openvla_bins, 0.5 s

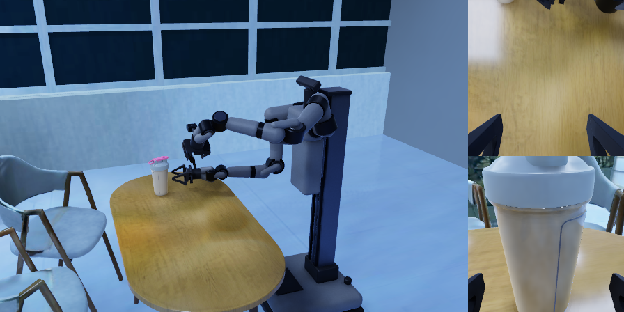R -303 97 2082, -99 6 -15, -17 -33 93, 89. L -167 4 1754, -18 58 79, 94 -13 31, 61. Base. Camera 900, 0 -94 -34

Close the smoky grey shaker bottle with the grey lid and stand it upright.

154 104 122 130 125 129 255 128 128 128 128 128 128 175 128 128 128
